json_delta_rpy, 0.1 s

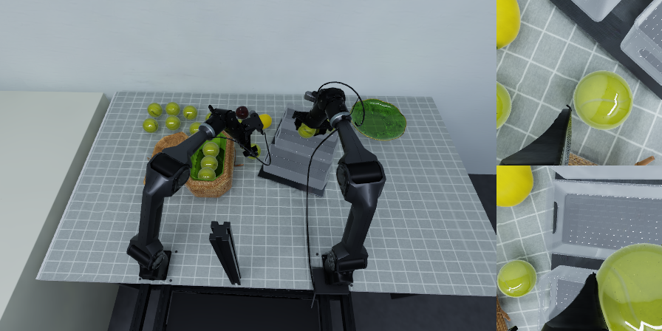R 454 -212 176, 24 11 -96, -25 -95 -18, 61. L 433 -3 103, 18 -38 -91, -92 -39 -2, 91. Camera -166 -21 934, 52 2 -86, 3 -100 -1

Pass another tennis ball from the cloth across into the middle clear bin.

{"right": {"position": {"x": 2.3, "y": -15.2, "z": -9.2}, "rotation": {"roll": -4.6, "pitch": 0.7, "yaw": -0.9}, "grip": 0.30}, "left": {"position": {"x": 0.0, "y": 0.6, "z": 0.6}, "grip": 0.92}}
